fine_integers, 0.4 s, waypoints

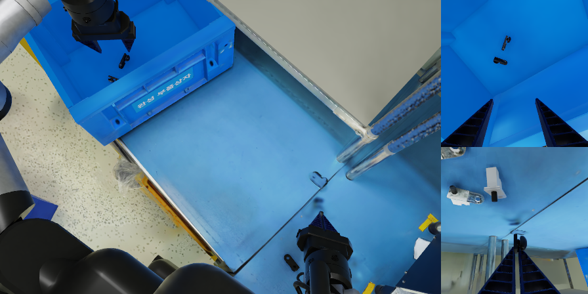R 364 -139 74, 59 20 -78, -32 95 0, 7. L 399 489 217, 4 3 -100, 61 -79 0, 65. Camera 166 25 1012, 21 15 -97, 56 -83 0
36354,-13923,7361,-4039,24447,1388,736,39880,48858,21669,-29569,-10018,-768,6544

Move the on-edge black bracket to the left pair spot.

36129,-13540,7947,-3990,24378,1474,0,40282,48348,22454,-29495,-10192,-836,6630
